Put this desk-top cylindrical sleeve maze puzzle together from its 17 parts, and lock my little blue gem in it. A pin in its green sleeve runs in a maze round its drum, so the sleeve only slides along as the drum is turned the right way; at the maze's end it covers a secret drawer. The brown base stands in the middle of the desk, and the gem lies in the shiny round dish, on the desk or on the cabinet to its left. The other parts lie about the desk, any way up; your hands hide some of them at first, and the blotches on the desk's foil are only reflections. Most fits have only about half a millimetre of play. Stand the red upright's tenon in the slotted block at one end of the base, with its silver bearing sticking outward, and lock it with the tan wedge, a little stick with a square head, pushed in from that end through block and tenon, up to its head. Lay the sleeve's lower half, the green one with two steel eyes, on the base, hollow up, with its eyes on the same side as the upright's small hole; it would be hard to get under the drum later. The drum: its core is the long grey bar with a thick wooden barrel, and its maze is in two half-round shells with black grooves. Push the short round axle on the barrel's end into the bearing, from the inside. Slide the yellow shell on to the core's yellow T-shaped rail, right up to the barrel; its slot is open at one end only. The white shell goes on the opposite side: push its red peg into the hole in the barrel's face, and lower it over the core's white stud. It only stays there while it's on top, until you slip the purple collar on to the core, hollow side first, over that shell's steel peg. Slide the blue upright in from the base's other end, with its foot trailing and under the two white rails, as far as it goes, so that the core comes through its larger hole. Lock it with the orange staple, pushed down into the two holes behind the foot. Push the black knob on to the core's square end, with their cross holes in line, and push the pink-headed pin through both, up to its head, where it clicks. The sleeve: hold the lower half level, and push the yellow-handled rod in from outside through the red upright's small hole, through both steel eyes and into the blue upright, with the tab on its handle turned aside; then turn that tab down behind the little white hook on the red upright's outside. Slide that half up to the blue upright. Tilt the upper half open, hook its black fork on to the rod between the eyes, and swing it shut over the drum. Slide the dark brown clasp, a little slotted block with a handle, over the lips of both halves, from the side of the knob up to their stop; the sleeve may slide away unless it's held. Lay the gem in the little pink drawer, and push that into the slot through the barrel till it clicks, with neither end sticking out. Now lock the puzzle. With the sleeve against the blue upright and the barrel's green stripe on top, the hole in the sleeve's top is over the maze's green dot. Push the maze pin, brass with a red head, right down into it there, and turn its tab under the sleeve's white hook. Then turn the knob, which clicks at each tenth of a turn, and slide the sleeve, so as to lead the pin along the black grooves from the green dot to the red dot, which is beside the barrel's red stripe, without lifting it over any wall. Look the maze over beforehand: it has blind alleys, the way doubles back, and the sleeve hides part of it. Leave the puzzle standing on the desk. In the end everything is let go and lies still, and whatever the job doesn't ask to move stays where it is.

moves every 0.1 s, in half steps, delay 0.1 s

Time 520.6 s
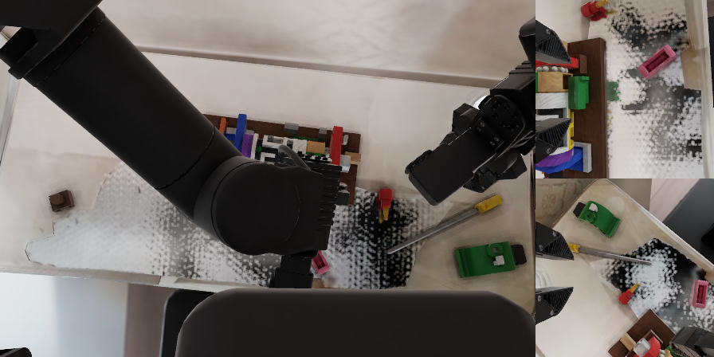C578 R563677290506600494442509581032e591538263 L511693289505596527401501516064e445580297

R532540474507506491500
R532540476505506490500e517534517
R541548483511510489500e520548522
R538556473511510491500
